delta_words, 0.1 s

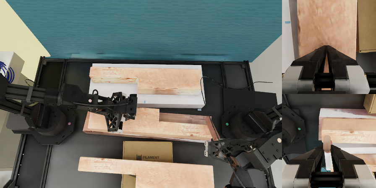R 271 655 59, 3 98 21, -100 1 6, 11. L -53 754 183, 49 87 -4, -7 0 -100, 0. Camera 915, 0 94 35, 100 0 0

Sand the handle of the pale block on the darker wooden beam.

R left 41 up 4 away 7 cw 1 tipleft 1 close 11 L left 6 down 11 tipleft 2
